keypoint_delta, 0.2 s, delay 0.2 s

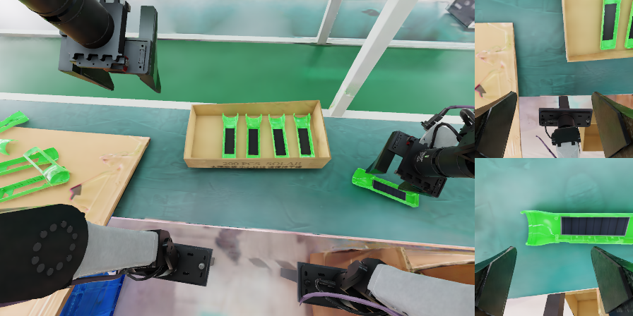R 375 473 192, 3 91 41, 88 17 -44, 86. L -194 237 283, 5 90 44, 99 0 -11, 87. Camera 549, -2 88 47, 100 2 0

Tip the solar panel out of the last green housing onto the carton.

R484492512586486536531487479 L500500500
